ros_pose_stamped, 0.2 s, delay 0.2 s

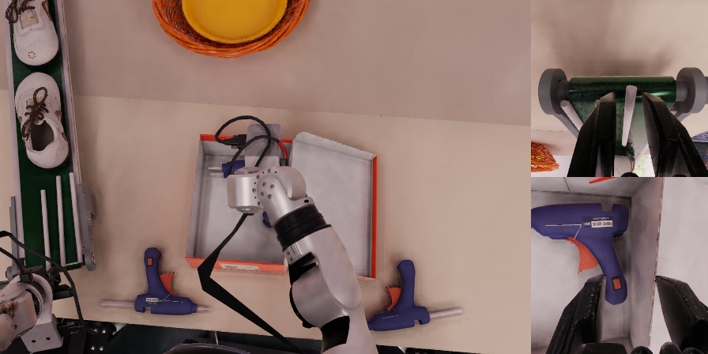R 364 -4 104, 34 -14 -93, 8 -98 18, 36. L 181 321 80, 43 15 -89, -32 95 0, 16. Camera 78 -32 1002, 32 5 -95, 14 -99 0
right_pose: {position: {x: 0.3640, y: -0.0037, z: 0.1038}, orientation: {x: 0.980, y: 0.055, z: 0.171, w: 0.082}}
right_gripper: {position: 0.0362}
left_pose: {position: {x: 0.1805, y: 0.3209, z: 0.0796}, orientation: {x: -0.159, y: 0.959, z: 0.038, w: 0.230}}
left_gripper: {position: 0.0163}

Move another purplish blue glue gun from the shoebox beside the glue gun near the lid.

right_pose: {position: {x: 0.3578, y: 0.0021, z: 0.0938}, orientation: {x: 0.979, y: 0.029, z: 0.180, w: 0.091}}
right_gripper: {position: 0.0351}
left_pose: {position: {x: 0.1802, y: 0.3211, z: 0.0799}, orientation: {x: -0.158, y: 0.959, z: 0.038, w: 0.233}}
left_gripper: {position: 0.0159}
